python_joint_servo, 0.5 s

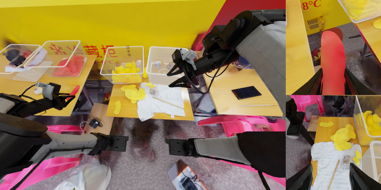R joints 2 95 97 -93 -50 -91, 277 -91 223, -4 76 -65, 100 5 -1, 58. L joints 67 97 69 -56 49 83, 239 471 91, 72 -23 -66, -31 -95 -1, 33. Camera 57 10 509, 44 6 -90, 5 -100 -4
right.servo_j([0.040, 1.660, 1.691, -1.624, -0.866, -1.588])
right.gripper.move(0.058)
left.servo_j([1.174, 1.693, 1.207, -0.985, 0.851, 1.447])
left.gripper.move(0.033)

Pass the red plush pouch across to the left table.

right.gripper.move(0.059)
left.servo_j([1.236, 1.824, 1.249, -0.648, 0.815, 1.088])
left.gripper.move(0.027)
